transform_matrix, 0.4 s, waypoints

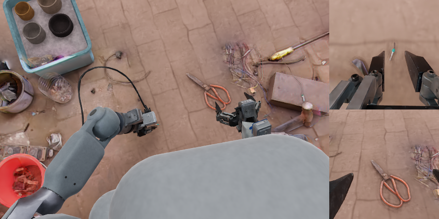R 306 -220 232, 81 10 -58, 13 -99 1, 101. L 295 41 40, 5 -51 -86, -99 -10 0, 26. Camera 98 35 1189, 21 -4 -98, -17 -98 0
right matrix: 0.572 0.126 0.810 0.306 0.082 -0.992 0.096 -0.220 0.816 0.012 -0.578 0.232; gripper: 0.101
left matrix: 0.088 -0.995 0.051 0.295 -0.852 -0.102 -0.513 0.041 0.515 0.002 -0.857 0.040; gripper: 0.026

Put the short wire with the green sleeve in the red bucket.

left matrix: 0.071 -0.997 0.043 0.295 -0.856 -0.083 -0.511 0.032 0.512 0.000 -0.859 0.021
